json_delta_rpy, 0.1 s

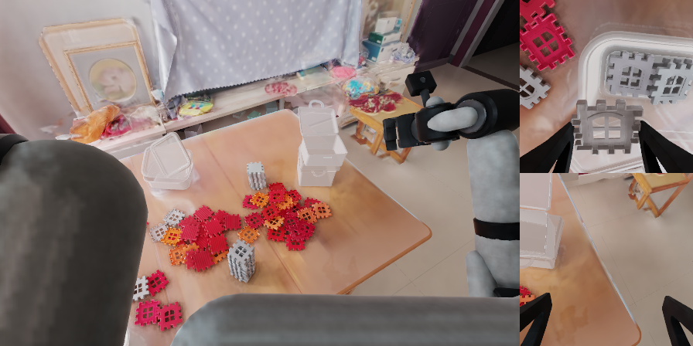R 546 -271 318, 73 -13 -68, 2 -98 21, 89. L 192 401 95, 0 0 -100, -96 28 0, 52. Base. Camera 63 61 681, 69 1 -72, 2 -100 0

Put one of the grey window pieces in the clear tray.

{"left": {"position": {"x": -3.1, "y": 0.6, "z": -0.5}, "rotation": {"roll": 0.1, "pitch": 0.0, "yaw": -0.7}, "grip": 0.51}}
